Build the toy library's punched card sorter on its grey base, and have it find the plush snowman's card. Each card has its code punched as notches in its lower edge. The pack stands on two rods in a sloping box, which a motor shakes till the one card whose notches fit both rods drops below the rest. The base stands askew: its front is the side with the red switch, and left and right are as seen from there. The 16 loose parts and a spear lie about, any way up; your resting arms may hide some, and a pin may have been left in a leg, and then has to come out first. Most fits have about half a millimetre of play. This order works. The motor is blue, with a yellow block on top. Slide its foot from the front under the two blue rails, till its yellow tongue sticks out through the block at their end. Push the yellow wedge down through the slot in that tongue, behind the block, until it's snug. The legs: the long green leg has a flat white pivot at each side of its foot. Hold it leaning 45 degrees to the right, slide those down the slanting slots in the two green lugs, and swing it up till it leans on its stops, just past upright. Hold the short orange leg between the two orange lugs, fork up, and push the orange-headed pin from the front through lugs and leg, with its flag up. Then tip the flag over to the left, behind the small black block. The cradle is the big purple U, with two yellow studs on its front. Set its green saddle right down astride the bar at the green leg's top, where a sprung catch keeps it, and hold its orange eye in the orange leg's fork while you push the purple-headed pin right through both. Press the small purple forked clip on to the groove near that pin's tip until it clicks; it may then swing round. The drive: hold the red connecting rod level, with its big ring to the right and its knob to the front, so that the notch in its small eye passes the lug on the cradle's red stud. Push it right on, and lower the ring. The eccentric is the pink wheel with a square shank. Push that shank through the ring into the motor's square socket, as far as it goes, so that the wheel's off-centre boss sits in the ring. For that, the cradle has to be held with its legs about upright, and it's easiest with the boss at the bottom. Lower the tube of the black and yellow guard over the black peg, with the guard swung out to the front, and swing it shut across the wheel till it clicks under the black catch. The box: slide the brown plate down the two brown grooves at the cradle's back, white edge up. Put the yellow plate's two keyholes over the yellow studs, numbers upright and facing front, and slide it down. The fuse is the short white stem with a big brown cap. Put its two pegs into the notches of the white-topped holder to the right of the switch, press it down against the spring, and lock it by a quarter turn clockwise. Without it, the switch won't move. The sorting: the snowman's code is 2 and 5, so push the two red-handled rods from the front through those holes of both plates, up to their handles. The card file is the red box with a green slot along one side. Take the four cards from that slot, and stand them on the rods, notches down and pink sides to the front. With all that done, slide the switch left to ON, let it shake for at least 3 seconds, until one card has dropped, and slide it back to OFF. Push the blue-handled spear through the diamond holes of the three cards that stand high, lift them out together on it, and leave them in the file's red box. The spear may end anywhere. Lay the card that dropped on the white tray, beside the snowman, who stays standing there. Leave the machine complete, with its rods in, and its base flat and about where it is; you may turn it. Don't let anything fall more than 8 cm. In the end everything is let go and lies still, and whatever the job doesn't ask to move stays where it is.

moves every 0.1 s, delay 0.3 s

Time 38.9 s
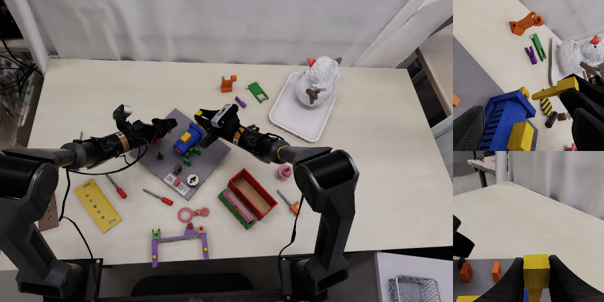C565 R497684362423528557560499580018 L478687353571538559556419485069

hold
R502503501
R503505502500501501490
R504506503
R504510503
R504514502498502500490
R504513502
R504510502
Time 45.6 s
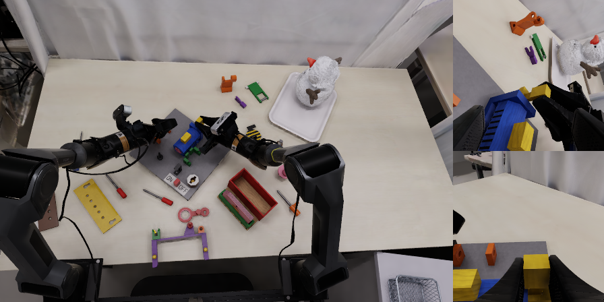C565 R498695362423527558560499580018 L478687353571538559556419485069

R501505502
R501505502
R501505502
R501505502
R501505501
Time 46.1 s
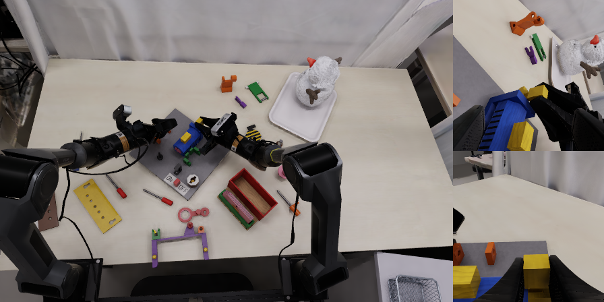C565 R498695362423526558560499580018 L478687353571538559556419485069

R501505502
R501504502
R501504501
R501504501
R501504501
R501504501
R501503501
R501503501
R501503501
R501504501
R501504501
R501503501
R501503501499500499520
R501503501499500499520
R501504501499501499515
R500497500
R500497500
R500497499
R500497499
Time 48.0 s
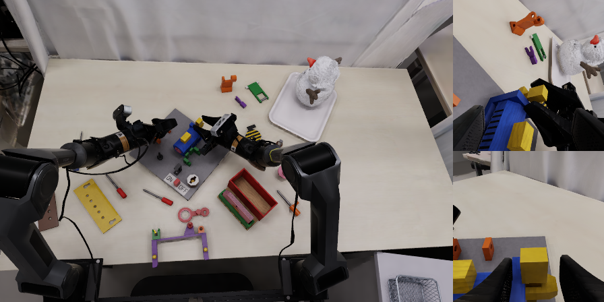C565 R498697363424527559561499579036 L478687353571538559556419485069

R500498499
R500498499
R500498499
R500498499
R500498499
R500498499
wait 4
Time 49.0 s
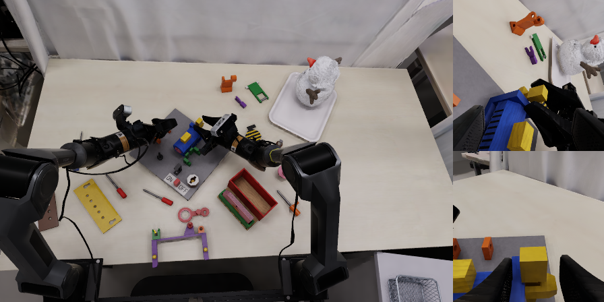C565 R498697363424528559561499579036 L478687353571538559556419485069

hold
R509497494
R519495488
R529495492501503497500
R537495500502506494500
R535499516503508491500
R532504528503510489500
R527507532502510489500
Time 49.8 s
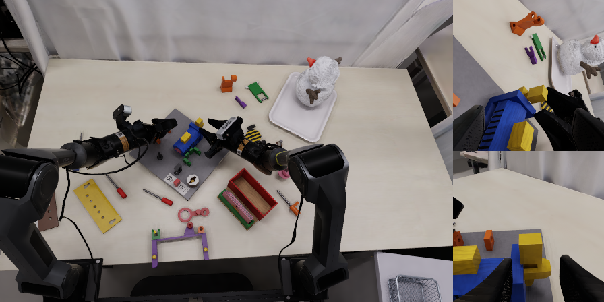C565 R505695360427529561563497577036 L478687353571538559556419485069

R527505537502512489500
R529505539501513488500
R529506537500512489500
R532507536499512489500
R535508535498513489500
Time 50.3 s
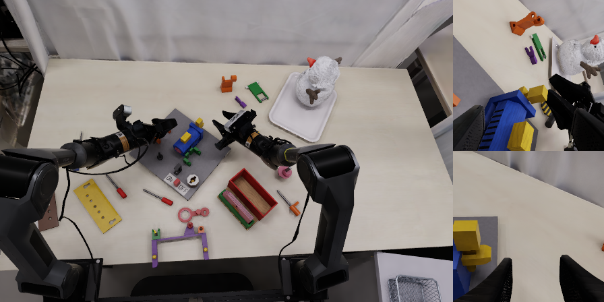C565 R515697371440537571571484568036 L478687353571538559556419485069

R534509533497513489500
R536509532496513490508
R538508531495513490508
R536507528495512491500
R538507527493512491506
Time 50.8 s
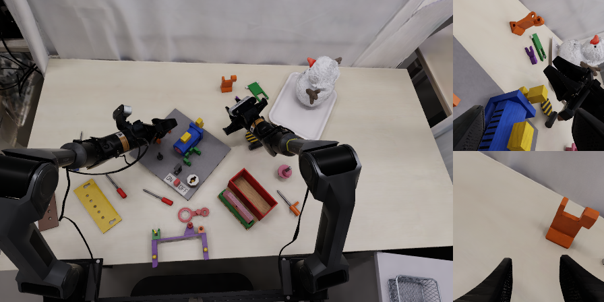C565 R527699385459546578578473557040 L478687353571538559556419485069

R540507526491513491505
R536507522491512492500
R537508520489512493506
R536508517487510495506
R533508515488509496500
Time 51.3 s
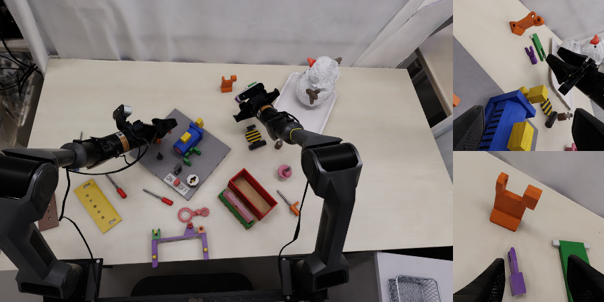C565 R542700396480559579583467545050 L478687353571538559556419485069

R529507511486507498508
R525508509486506499508
R520508507487504500500
R517507505489504501500
R514508504489502503500
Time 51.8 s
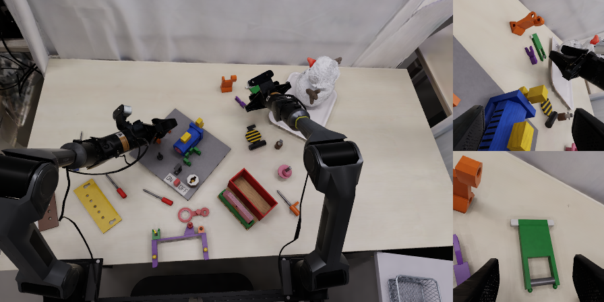C565 R552702401491571570585469543061 L478687353571538559556419485069

R512508504488501504500
R510508504486499505500
R509507503490499504500
R505507502489497507500
R503508502488495509500
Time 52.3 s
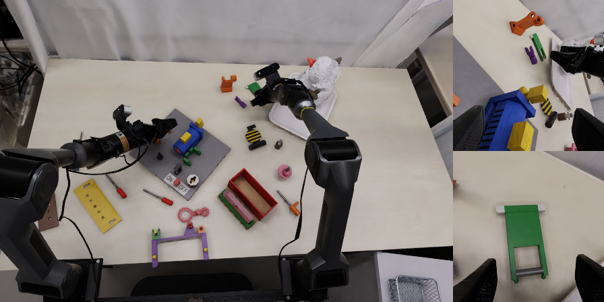C565 R556704402489581557587479545061 L478687353571538559556419485069

R500507501488493510500
R500505498490493509500
R500504498494495506500
R501503499497498503500
R502502501
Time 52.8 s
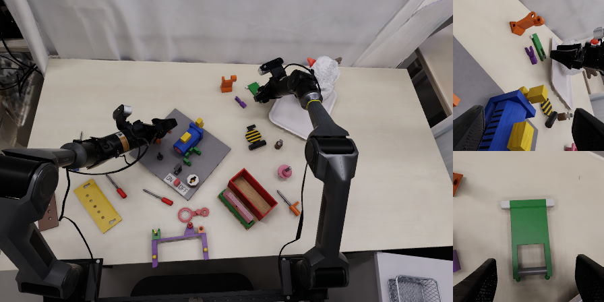C565 R556706403476587543584497554061 L478687353571538559556419485069

R504502502
R504502502
R504502501
R503501501
R503501501
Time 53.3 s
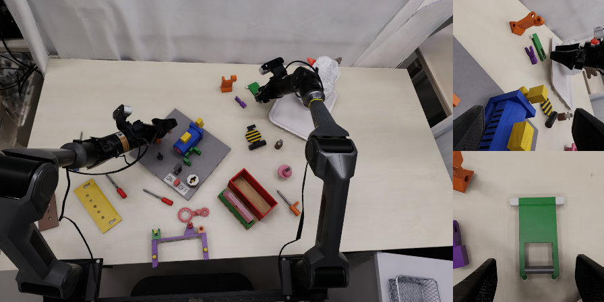C565 R555706402474587541583499556061 L478687353571538559556419485069

R501500500
hold
hold
hold
R497507504
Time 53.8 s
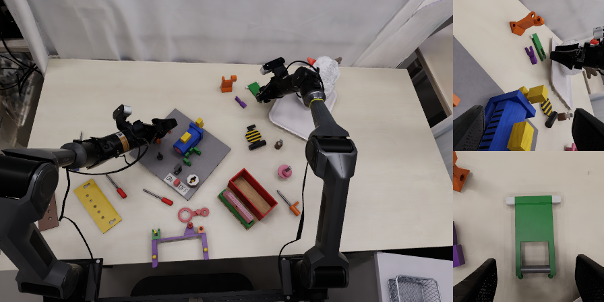C565 R556706403474587541583499555061 L478687353571538559556419485069

R494513507
R493515507
R493515506
R494512506
R493509506
R493506504
R493506503
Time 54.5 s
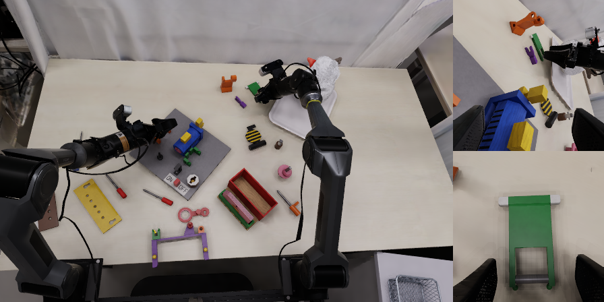C565 R556712405473587541584500555061 L478687353571538559556419485069

R494507503
R494507503
R494506502
R495504501
R496502500
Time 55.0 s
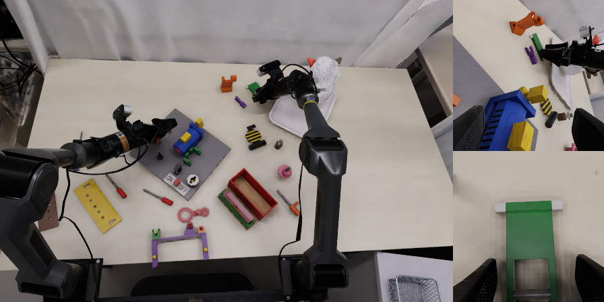C565 R554715407473587541584500554061 L478687353571538559556419485069

R497501500
R497501500
R497501500
R497500500
R498500499
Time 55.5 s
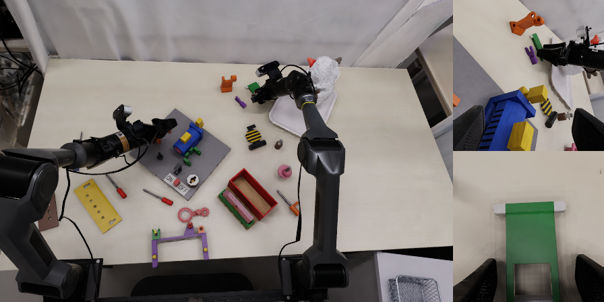C565 R554715407473587541584501554061 L478687353571538559556419485069

hold
hold
hold
hold
R501500500500500500460
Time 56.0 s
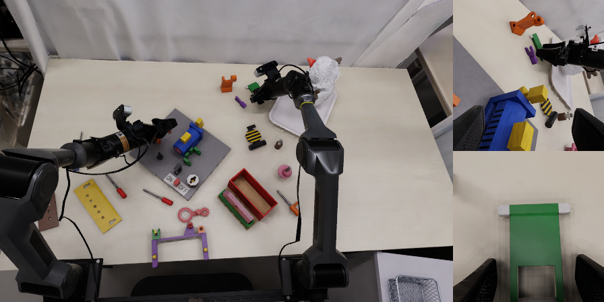C565 R553716407474587541583500555061 L478687353571538559556419485069

R501500500500500500460
R500500500500500500460
R500500500500500500462
R500500500500500500462
R500500500500500500462
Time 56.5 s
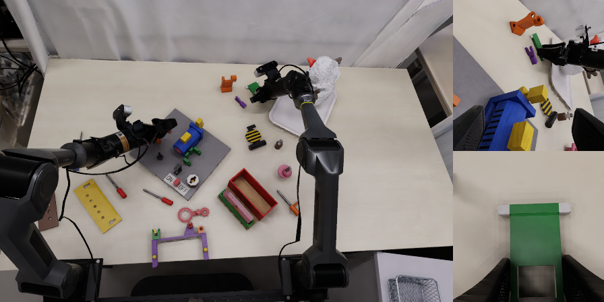C565 R553716407474587541583500555039 L478687353571538559556419485069

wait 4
R500487500
R500474500
R500459489
R500447479
R501452470502500499490
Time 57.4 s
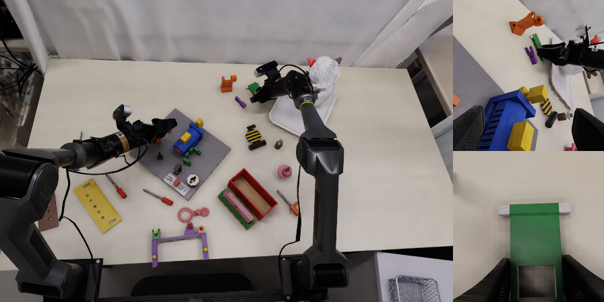C565 R553715406473588539584501555039 L478687353571538559556419485069

R502464467503501499490
R502475468502501499490
R507483467502503499490
R512487467501505499490
R517489466501507498490
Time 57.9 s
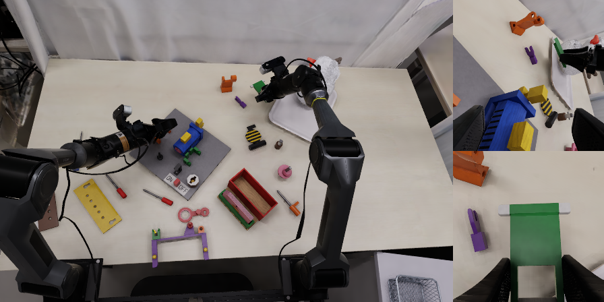C565 R555699394476589539584499554039 L478687353571538559556419485069

R514491477502506499490
R522496480502510498490
R530500480501513498490
R537503477500516498490
R529502484500513498490
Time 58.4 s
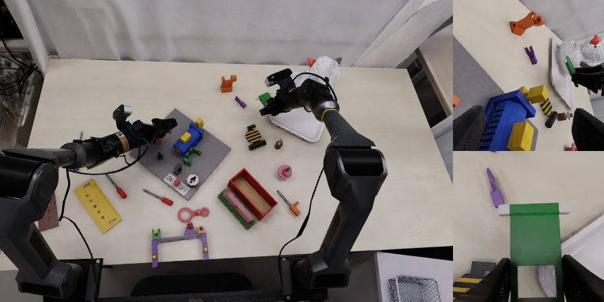C565 R559696380480590540587498549039 L478687353571538559556419485069

R529502483501513498490
R530503480501514498490
R534505475501516498490
R527503483501513499490
R526503481502512499490
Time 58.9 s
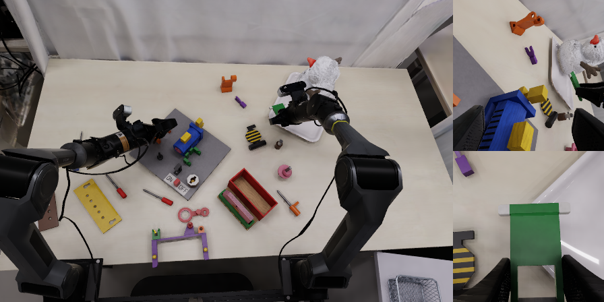C565 R570698370491591540595496532039 L478687353571538559556419485069

R526503477502513499490
R529505471502515499490
R524504478502512499490
R523504477503512499490
R523505474503512499490
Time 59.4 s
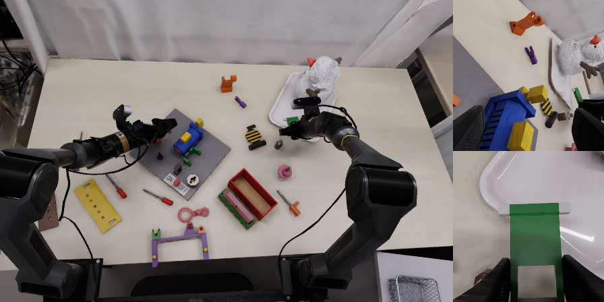C565 R581701359500591540599494514039 L478687353571538559556419485069

R525506469503513499490
R520504476503510499490
R518505475504509499490
R517506471504510500490
R518508466505511500490
